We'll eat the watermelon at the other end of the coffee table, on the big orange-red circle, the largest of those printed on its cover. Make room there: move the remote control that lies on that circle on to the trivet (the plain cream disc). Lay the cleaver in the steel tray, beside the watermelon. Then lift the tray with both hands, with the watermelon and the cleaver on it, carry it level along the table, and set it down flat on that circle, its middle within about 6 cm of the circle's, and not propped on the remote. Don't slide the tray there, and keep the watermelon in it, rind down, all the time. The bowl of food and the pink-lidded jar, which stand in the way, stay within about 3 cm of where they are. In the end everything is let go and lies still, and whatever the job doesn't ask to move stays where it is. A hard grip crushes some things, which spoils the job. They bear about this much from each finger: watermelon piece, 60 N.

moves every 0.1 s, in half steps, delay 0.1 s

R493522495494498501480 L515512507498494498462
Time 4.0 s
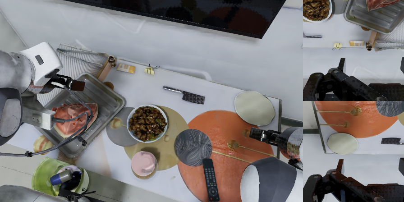C562 R580644300512589543403501525088e526597161 L435639342515587547404502526088e404598193

R486542492490494502480 L531524515495486497462
R482560491486492500483 L547538524493482497466
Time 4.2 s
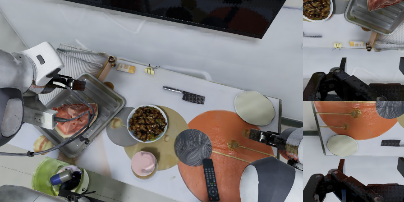C562 R579647299511591541403501523080e526597162 L437641342514587546403503523080e405596194

R482564491484492501494 L549540528493480497476
R482566489484492501500 L549538528493478497485
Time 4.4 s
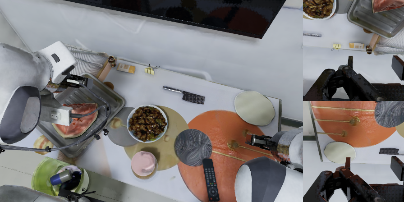C562 R577653298509593536402501520067e527596162 L442645345512589545401505516061e407592198

R480564489484492501500 L549538528493478497494
R480564489484492501500 L551538528491478497500
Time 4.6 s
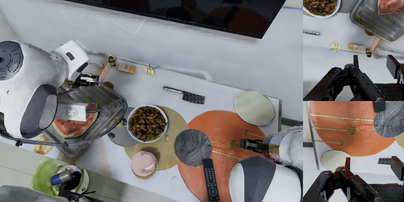C562 R575661297507595531402502518068e528594164 L447649347509590544401507508050e411587203

R480566491484492501500 L549538528491478497500
R483566493484490501500 L549538528493478497500
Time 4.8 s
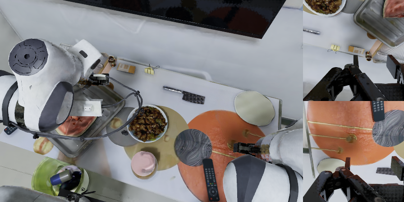C562 R573667295506597525401503514068e530592166 L452654350507591541400508500050e414583209

R482564491484490501500 L549538528493478497500
R482564489484492501500 L551540526493478497500
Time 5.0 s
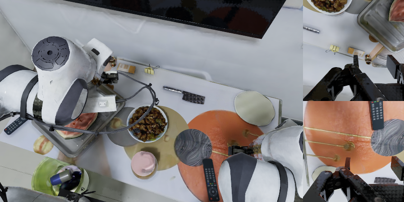C562 R571674294505598519401503511068e531589169 L457658352505592539401509491050e418579215

R482564491486492500500 L551538528493480497500
R480566491484492501500 L549538528493480497500
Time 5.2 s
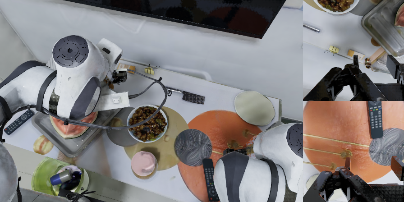C562 R569681293504599513400503508068e533586173 L463662355503593537402510483050e422576221

R480566491484492501500 L549538528493478495500
R480566491484492501500 L551538528493478497500
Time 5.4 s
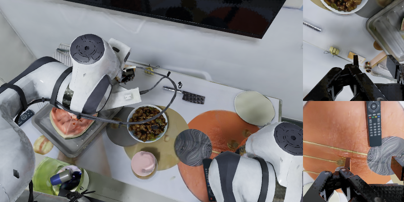C562 R566688291503600507400503504068e535582178 L468666357502594535404511475050e425573228

R482566491486492502500 L551538528493478497500
R482566489484492503500 L549538528493478497500
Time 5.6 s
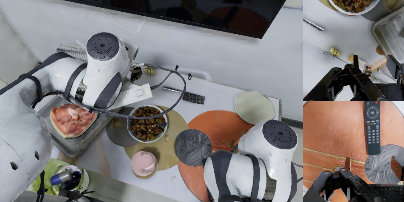C562 R564695290502600501400502501068e537578185 L473670360500595532406511467050e429572235

R482564491484490501500 L550538530493480497500
R481564493484490501500 L549540528491480497500
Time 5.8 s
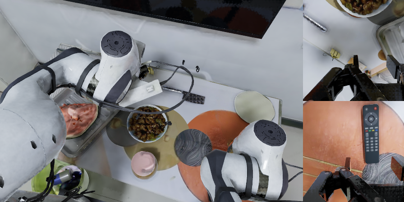C562 R563701289501600496400501499068e539576190 L477673362499595530409512461050e431571241

R481564493484492501500 L549540528491478497500
R485554493488494500500 L549538528491478497500
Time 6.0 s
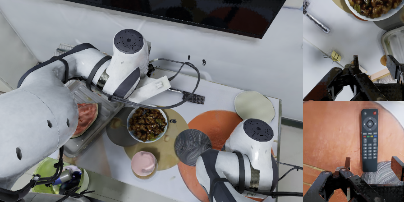C562 R560709287501599488400501494068e541572201 L484679365498596526413512452050e434571251

R487542496490494500500 L549538528493478497500
R494518499 L549538528493478497500
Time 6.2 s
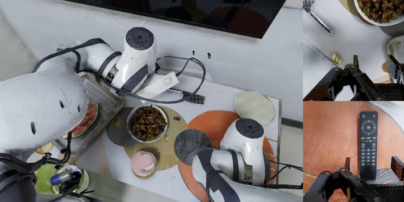C562 R559715286501599484400500492068e543571209 L489683368498597523417511445050e435571259

R498504502 L549540528494480499500
L551538528492480499500
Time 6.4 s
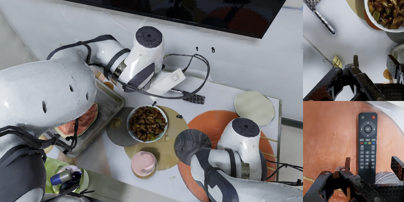C562 R558716286501598482400500491068e543570213 L494687370497598521422511438050e436573268

L551538526491478497500
L549538526493478497500
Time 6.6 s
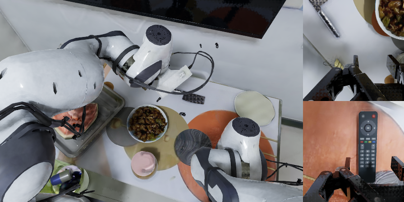C562 R558716286501598482400500491068e543570212 L500692373497598517427510432050e437575276

L549540528493480497500
L551540528491480497500
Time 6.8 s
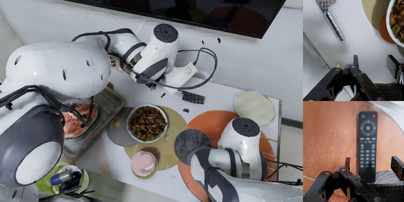C562 R558716286501598482400500491068e543570212 L503695375497599515432509427050e438577282

L549538528491478497500
L549538528494478499500
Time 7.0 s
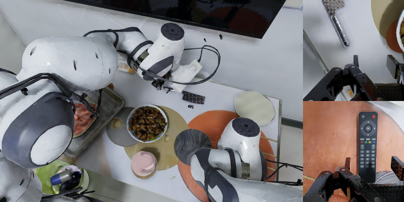C562 R558716286501598482400500491068e543570212 L510700378498599511440507421050e440582291

L551538526494480499500
L551540528491480497500
